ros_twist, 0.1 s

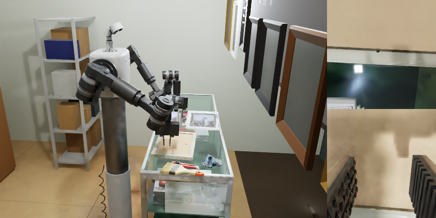R 373 -174 62, -1 -1 -100, 100 1 -1, 30. L 419 29 166, 1 0 -100, -100 1 -1, 70. Camera 511 -1779 877, -9 93 -34, 100 10 0

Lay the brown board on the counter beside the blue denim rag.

right_twist: {linear: {x: 0.073, y: -0.040, z: -0.038}, angular: {x: 0.02, y: 0.02, z: 0.08}}
right_gripper: {position: 0.029}
left_twist: {linear: {x: 0.013, y: 0.004, z: -0.003}, angular: {x: 0.00, y: 0.00, z: 0.00}}
left_gripper: {position: 0.070}
